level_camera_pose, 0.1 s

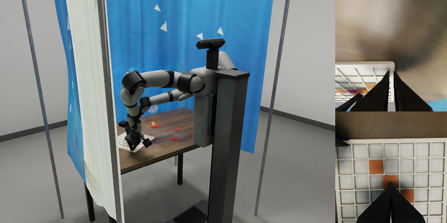R -238 694 1408, -20 92 -34, -87 -1 50, 0. L -205 702 1296, -22 97 13, -49 0 -87, 7. Camera 719, 0 34 94, 100 0 0
R441673602480592466413499550000 L449675574478597513451500413007

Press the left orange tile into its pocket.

R440672601483594470413500549000 L450676574478597513450501413002
